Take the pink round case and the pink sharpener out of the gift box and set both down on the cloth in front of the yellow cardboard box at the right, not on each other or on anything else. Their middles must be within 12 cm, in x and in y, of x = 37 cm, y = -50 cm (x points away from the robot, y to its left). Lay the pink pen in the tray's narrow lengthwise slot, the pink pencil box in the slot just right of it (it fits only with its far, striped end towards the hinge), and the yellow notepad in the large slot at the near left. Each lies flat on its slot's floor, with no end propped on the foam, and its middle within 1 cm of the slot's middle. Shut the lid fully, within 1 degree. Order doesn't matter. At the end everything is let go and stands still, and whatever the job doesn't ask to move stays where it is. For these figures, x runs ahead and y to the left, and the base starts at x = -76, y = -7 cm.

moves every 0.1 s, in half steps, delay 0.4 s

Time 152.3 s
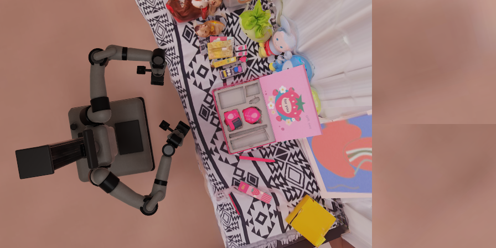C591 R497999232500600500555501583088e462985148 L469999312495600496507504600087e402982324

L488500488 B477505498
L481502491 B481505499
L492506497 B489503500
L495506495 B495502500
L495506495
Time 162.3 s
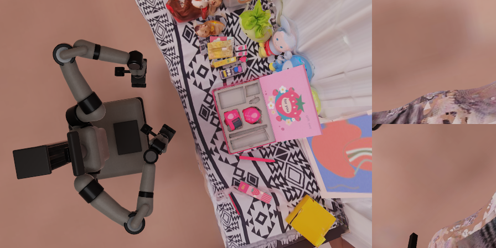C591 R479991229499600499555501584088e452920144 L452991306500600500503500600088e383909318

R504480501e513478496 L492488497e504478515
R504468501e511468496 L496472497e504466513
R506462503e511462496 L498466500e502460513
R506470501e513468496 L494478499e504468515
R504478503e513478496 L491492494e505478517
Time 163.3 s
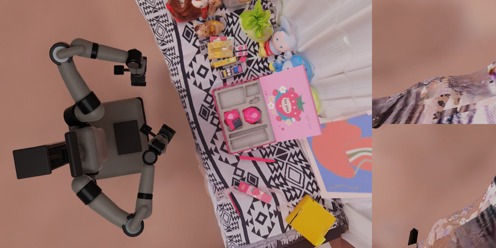C591 R479982229499600499555501584088e452912145 L452981307501600501502499600088e383900317

R504478501e515476494 L489490492e505476519
R504482501e515480494 L491492494e505478517
R504476503e515474496 L494482497e503472517
R504480501e515478496 L492486497e503476517
R506468501e513466496 L494476497e504466515
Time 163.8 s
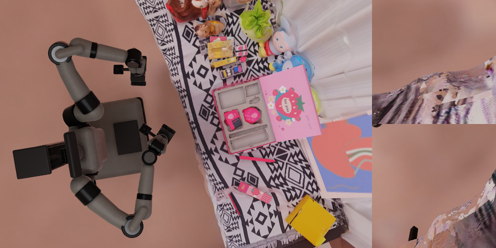C591 R479978229499600499555501584088e452908145 L452977307501600501502499600088e383896317

R504476501e513474496 L496482501e504474515
R504468503e513468496 L494474499e504466513
R506462503e511462498 L498466500e502462513
R504470503e513468496 L494478501e504470513
R504478503e513478496 L490492496e504478515
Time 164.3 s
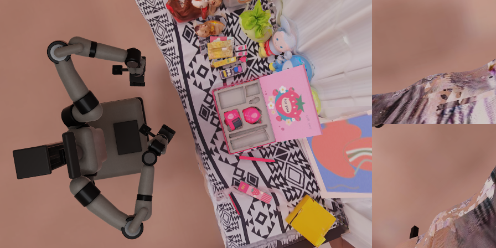C591 R479975229499600499555501584088e452904144 L452974306500600499502501600088e383893318

R504476501e513474496 L492484497e504474515
R504478501e513476496 L492486497e504476515
R504468503e513466496 L494476497e504466513
R506462503e511462498 L498466502e504460513
R506470503e513468496 L492480499e504468515
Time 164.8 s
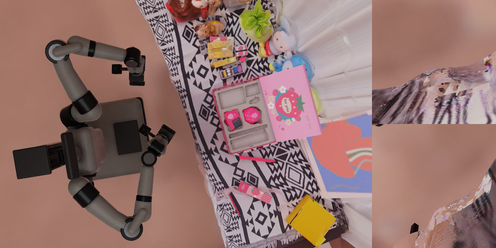C591 R479970229499600499555501584089e452899144 L452969307500600500502500600088e383887318

R504480503e513478496 L489492494e503478517
R504476501e513474496 L492484497e504474515
R504480501e513478494 L492488497e504478515
R504468501e513466496 L496474497e504466515
R504476501e511474496 L496480499e504474513
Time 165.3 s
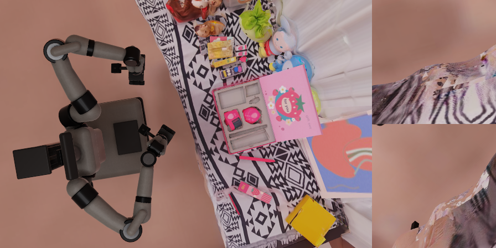C591 R479965229499600499555501584089e452894145 L452964307501600501502499600088e383883317

R506466503e511466496 L496474499e502466513
R504462503e511462498 L498468502e502462511
R504470503e511470496 L494478501e504470513
R504466503e513464496 L490478496e504464515
R504476503e513474496 L494482497e504474513
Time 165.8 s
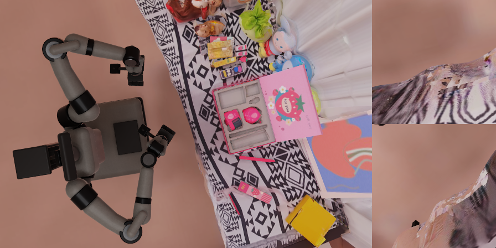C591 R479961229499600499555501584089e452890144 L452961306500600500503500600088e383879318

R506468501e511466496 L494474497e502466513
R506462501e511462496 L496468499e502462513
R504470503e513470496 L494478501e504468513
R504480503e513478496 L490490496e504478515
R504476501e513474496 L494482497e504474515
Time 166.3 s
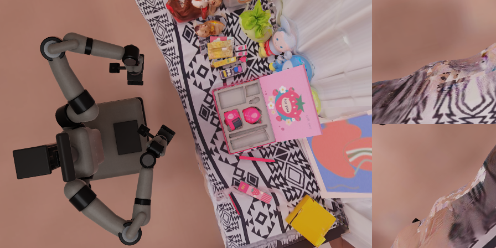C591 R479956229499600499555501584089e452885144 L452955306500600500503500600088e383874318

R504480501e513478496 L494486497e504478515
R504480501e513480496 L494488497e504478513
R504488503e511488496 L496494501e502486513
R504494503e511492496 L494500501e504490513
R504494503e513492496 L494502499e504492513
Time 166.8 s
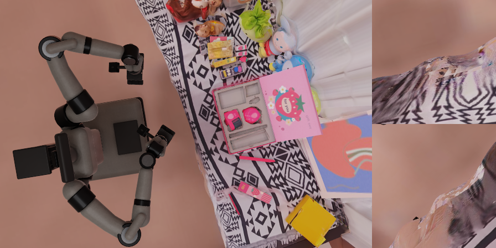C591 R479952229499600499555501584089e452881144 L452951306500600500502500600088e383870318

R504494501e511492496 L494502499e504494513
R504494501e511492496 L496500497e504494513
R504494503e511492496 L496500499e504492513
R502494502e513492496 Le504492513
R502496500e511492496 Le504492513
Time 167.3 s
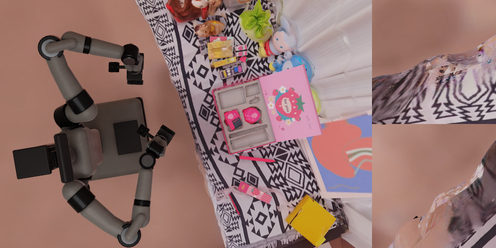C591 R479950229499600499555501584089e452880144 L452950307500600500503500600088e383868318

Re511494496 Le504492513
Re511494496 Le504494513
Re511492496 Le504494513
Re511492496 L502496500e504492513
Re511494496 Le504492513
Re511494496 Le504494513
Re511492496 Le504494513
Re511492496 Le504494513
B505500501
B510500503
B514499504
B518499504
B519499504
B519499504
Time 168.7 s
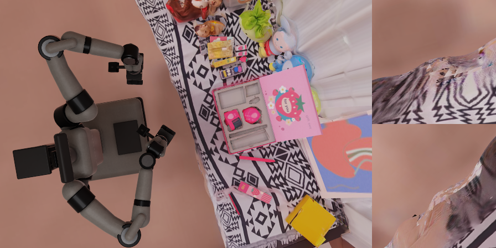C591 R480950229500600499555501584089e453880144 L452950306500600500503500600088e384868318

B519499504
B519499504
B519499504
B519499504
B520499504
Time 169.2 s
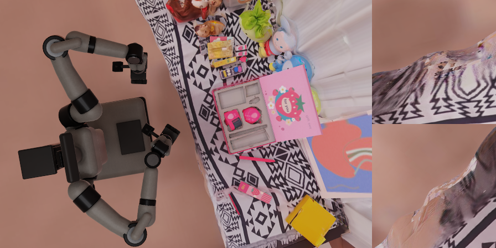C591 R485950230500600499554501584089e459880145 L456950307500600500502500600088e388868318

B520499504
B520499504
B519499504
B519499504
B519499504
